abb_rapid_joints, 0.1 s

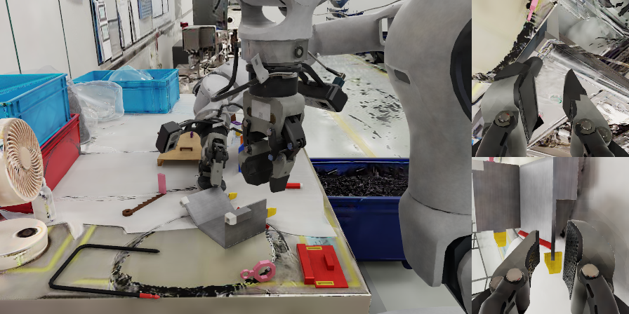R joints -1 -64 -13 -68 52 -10 43, 478 58 39, -2 87 -49, 34 -46 -82, 19. L joints -76 -69 88 -101 87 -35 50, 393 321 177, -1 1 -100, -61 80 1, 15. Camera 447 791 400, -2 -93 -38, -100 2 0
T_ROB_R: MoveAbsJ [-1.0,-64.4,-13.5,-68.4,52.0,-10.3,43.1], vmax, fine, tool0;
T_ROB_R: g_MoveTo 18.8;
T_ROB_L: MoveAbsJ [-76.3,-68.9,87.7,-100.6,86.7,-34.9,49.7], vmax, fine, tool0;
T_ROB_L: g_MoveTo 14.7;

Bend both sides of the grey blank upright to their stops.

T_ROB_R: MoveAbsJ [-1.3,-65.3,-13.6,-67.7,51.8,-10.2,42.9], vmax, fine, tool0;
T_ROB_R: g_MoveTo 19.2;
T_ROB_L: g_MoveTo 15.2;
